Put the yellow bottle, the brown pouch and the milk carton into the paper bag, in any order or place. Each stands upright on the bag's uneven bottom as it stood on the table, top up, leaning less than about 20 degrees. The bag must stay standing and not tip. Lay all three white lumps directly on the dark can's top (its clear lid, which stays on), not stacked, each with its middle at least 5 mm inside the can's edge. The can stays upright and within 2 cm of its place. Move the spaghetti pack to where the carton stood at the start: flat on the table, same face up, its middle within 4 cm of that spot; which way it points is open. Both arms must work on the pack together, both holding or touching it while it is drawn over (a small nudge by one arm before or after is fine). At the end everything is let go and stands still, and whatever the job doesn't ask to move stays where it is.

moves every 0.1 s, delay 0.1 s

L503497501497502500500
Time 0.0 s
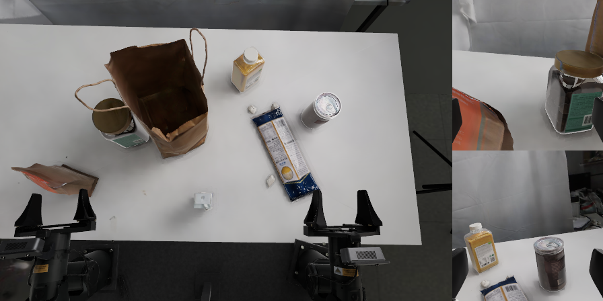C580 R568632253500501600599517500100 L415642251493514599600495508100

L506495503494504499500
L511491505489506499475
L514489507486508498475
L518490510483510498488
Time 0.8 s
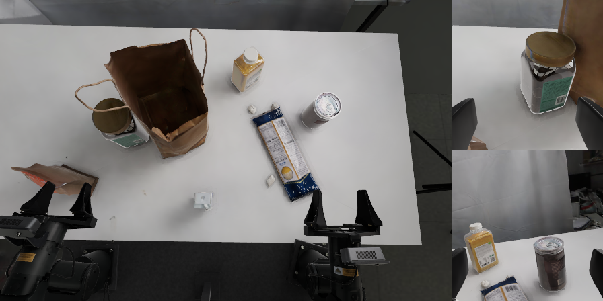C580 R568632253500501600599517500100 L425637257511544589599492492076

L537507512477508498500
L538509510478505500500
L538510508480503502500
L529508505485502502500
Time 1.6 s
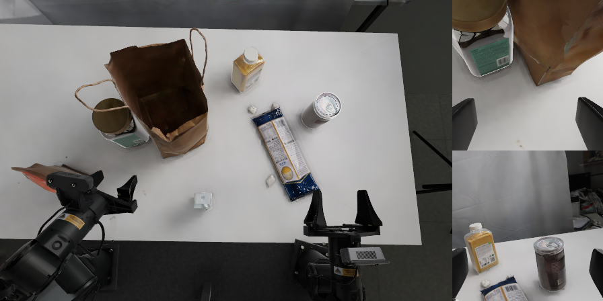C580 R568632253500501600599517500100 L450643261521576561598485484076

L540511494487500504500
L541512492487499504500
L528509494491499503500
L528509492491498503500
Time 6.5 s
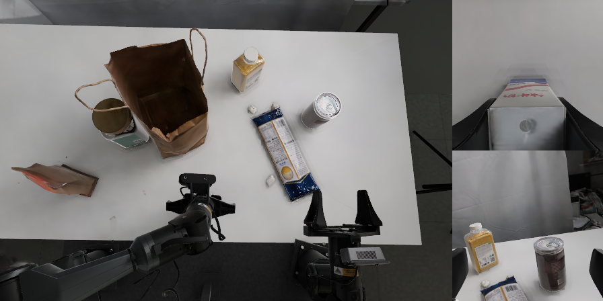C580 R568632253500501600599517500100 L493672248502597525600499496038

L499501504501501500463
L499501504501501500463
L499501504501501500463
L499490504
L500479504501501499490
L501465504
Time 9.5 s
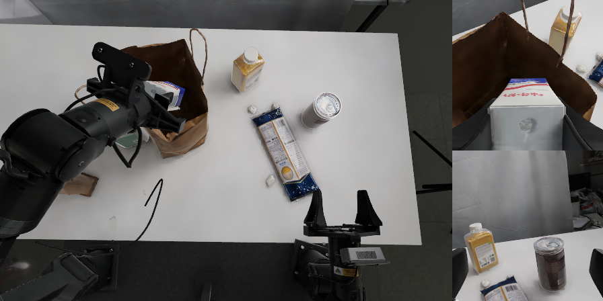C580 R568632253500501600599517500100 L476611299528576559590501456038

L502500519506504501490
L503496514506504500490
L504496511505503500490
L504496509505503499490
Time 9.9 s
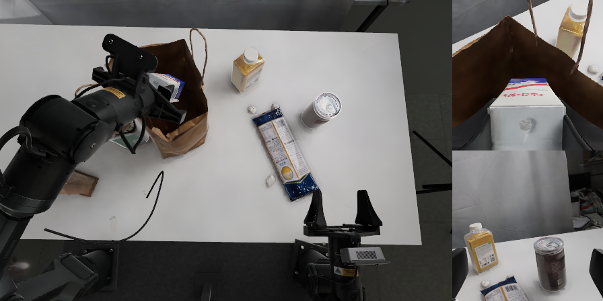C580 R568632253500501600598517500100 L476614304527576560588505453038

L504497509505502499490
L503497509505502499490
L503498509504502500490
L503498509504502500490
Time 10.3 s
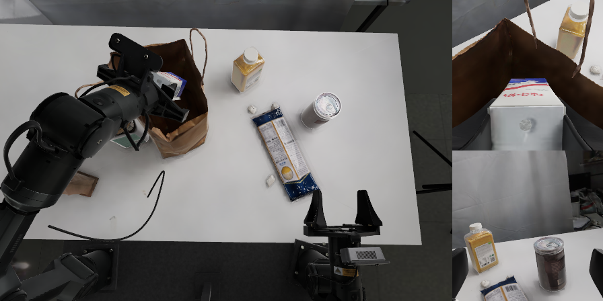C580 R568632253500501600598517500100 L477616306527575560587507451038

L503496507504502499490
L502493506504501498490
L502491504504501498490
L502491503504501498490
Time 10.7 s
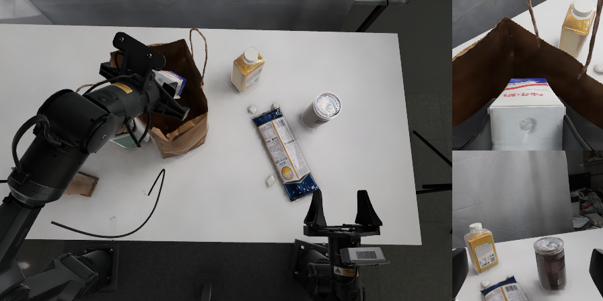C580 R568632253500501600598517500100 L477617307527576560587508451038

L502491503504501498490
L502491503504501498490
L502491503504501498490
L502491503504501498490
L502492502503500498490
L501493501
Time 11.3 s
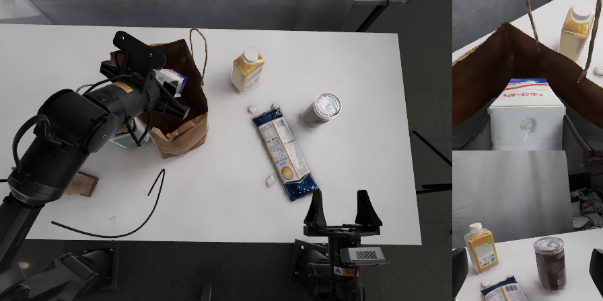C580 R568632253500501600598517500100 L477617308528574561586509450038

L500495500
L500495500
L500495500
L500495500
L500495500
L500495500
L500495500
L500495500
L500495500
L500495500
L500496500
L500496500
L500496500
L500496500
L500496499
L500496499
L500496500
L500497500
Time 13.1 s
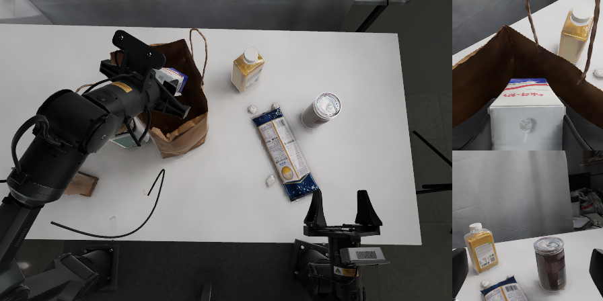C580 R568632253500501600598517500100 L477616308528574562586509450038

L500497500
L500498500
hold
L498502503503501501490
L496505506506503502490
L492512511509504505490
L489518515510506507490
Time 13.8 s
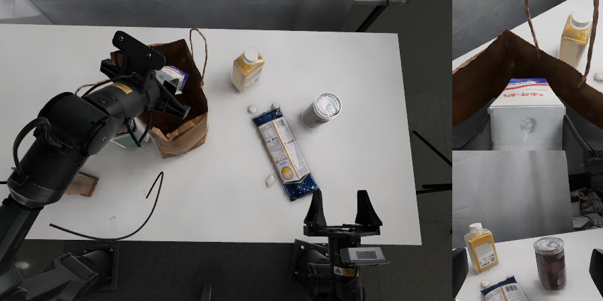C580 R568632253500501600598517500100 L477617309529571565585512449038

L489524516507505509490
L491527514503505511490
L495531509496503510490
L499538506489501509490
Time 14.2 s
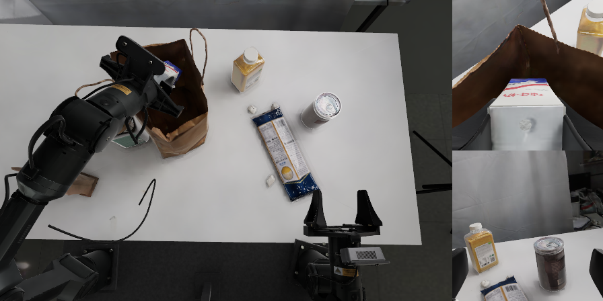C580 R568632253500501600598517500100 L474623314526569567581523446038

L500543505486499507490
L499545504485497506490
L498545502485497505490
L498545501485497505490
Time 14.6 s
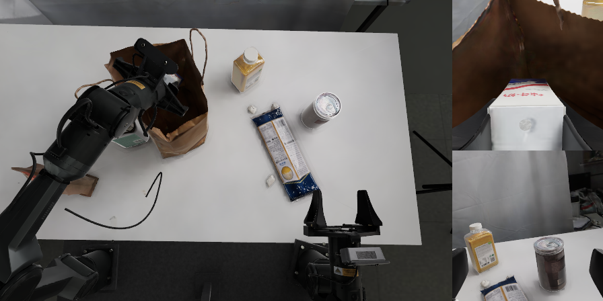C580 R568632253500501600598517500100 L474636316520579558580522444038

L497544498485497505490
L497543496484497505490
L497541493484498505490
L497539490484498505490
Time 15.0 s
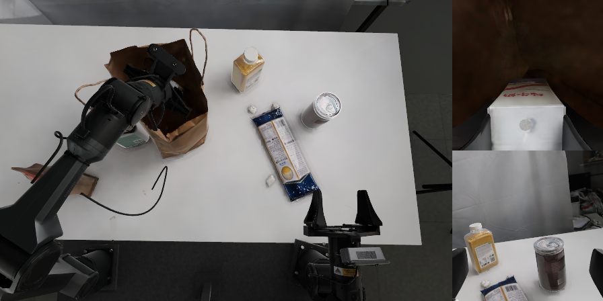C580 R568632253500501600598517500100 L473648316514587547581518443038

L495536487484498505490
L494534485484499505490
L493532483484499506490
L493531482484499506490
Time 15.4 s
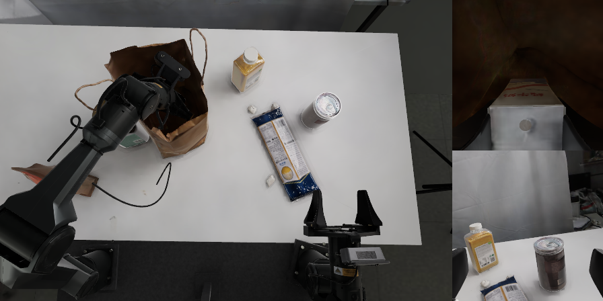C580 R568632253500501600598517500100 L472658314509593535581513442038

L492529480484499506490
L492525480485499505490
L493520483488500504490
L494516484489500504490
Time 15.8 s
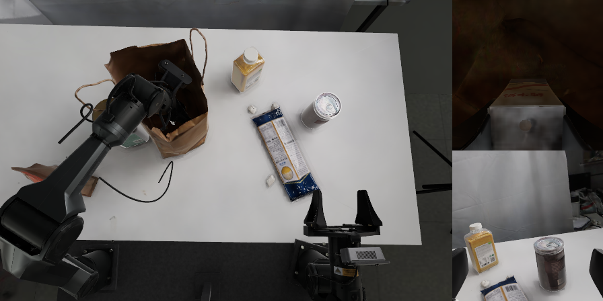C580 R568632253500501600598517500100 L470664310505597525581511442038

L494514485490500504490
L494514484490499504490
L494514485490499504490
L495512486491500503490
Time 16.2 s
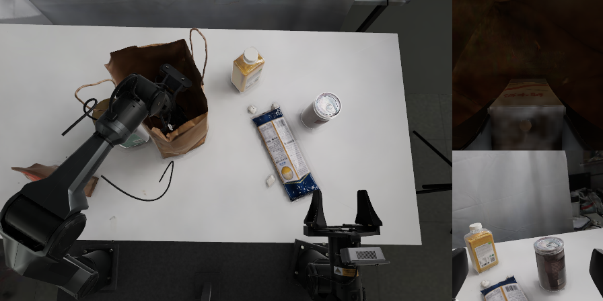C580 R568632253500501600598517500100 L469666307502598519580509441038

L496511486491500503490
L495511486491500503490
L495511486491500503490
L496509488492500502490
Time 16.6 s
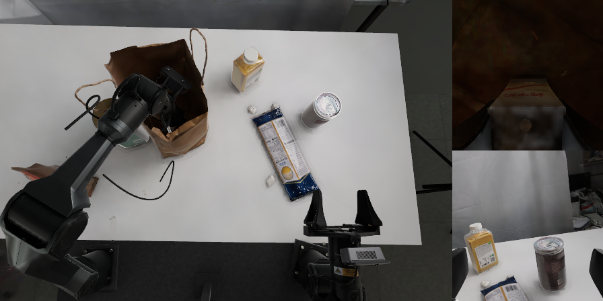C580 R568632253500501600598517500100 L468668305501599515580508441038

L496508489493500502490
L496508490494500502490
L496508490494499502490
L496508490494499502490
L496508490494500502490
L496508490494500502490
L496508490494500502490
L497508490494499502490
L496508490494499502490
L496508490494500502490
L497508490494500502490
L497508490494500502490
L496508490494499502490
L496508490494500502490
L496508490494500502490
L497508490494500502490
L497508490494499502490
L497508490494499502490
L496508490494500502490
L496508490494500502490
L497508490494500502490
L497508490494499502490
L496508490494499502490
L496508490494500502490
L498506493496500502490
L499505495499500501490
L499507493498501502490
